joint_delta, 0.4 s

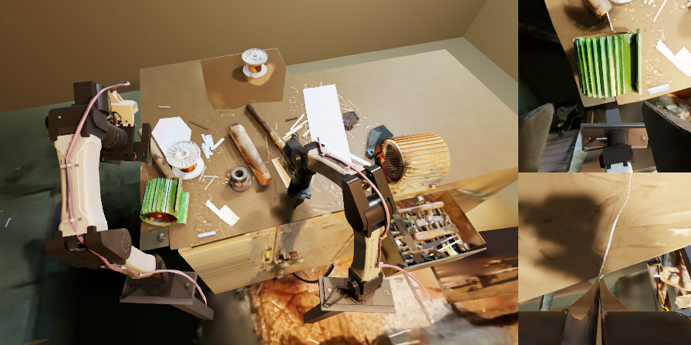R joints 28 115 83 -62 -3 45, 278 -123 195, -7 2 -100, -29 -96 0, 0. L joints 12 86 111 -88 6 10, 275 358 455, 45 0 -89, 1 -100 1, 87. Camera -149 -11 1064, 54 2 -84, 4 -100 0

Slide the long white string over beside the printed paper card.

R503504508499501504499
